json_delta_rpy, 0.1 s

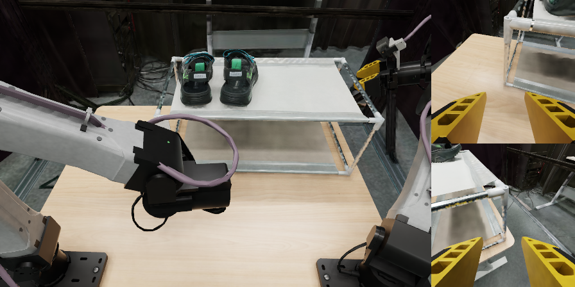R 486 -406 144, 38 83 -40, 91 -42 0, 55. L 185 104 131, 82 23 -52, 28 -96 2, 54. Camera -163 -26 548, 69 4 -72, 3 -100 -2

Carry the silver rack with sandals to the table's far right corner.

{"right": {"position": {"x": 0.1, "y": -0.5, "z": 0.3}, "grip": 0.59}, "left": {"rotation": {"roll": 0.1, "pitch": 0.0, "yaw": 0.2}}}
